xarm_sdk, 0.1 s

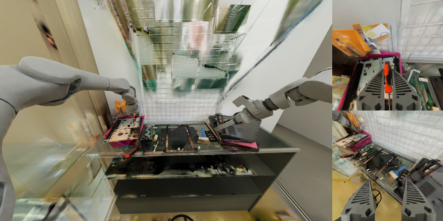R 553 -318 231, 50 40 -77, 61 -79 -1, 119. L 802 316 181, 60 19 -78, 12 -98 -15, 26. Base. Camera 52 26 572, 91 1 -41, 0 -100 -2
right.set_servo_cartesian([553.4, -318.1, 230.9, -179.5, -39.9, 37.4])
right.set_gripper_position(843)
left.set_servo_cartesian([801.8, 316.1, 180.6, -169.2, -37.4, 0.5])
left.set_gripper_position(185)
base.move(0.0, 0.0, 0.0)

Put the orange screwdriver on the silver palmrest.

right.set_servo_cartesian([553.5, -317.9, 231.1, -179.5, -39.9, 37.5])
right.set_gripper_position(842)
left.set_servo_cartesian([807.3, 315.9, 176.1, -169.1, -37.3, 0.4])
left.set_gripper_position(0)
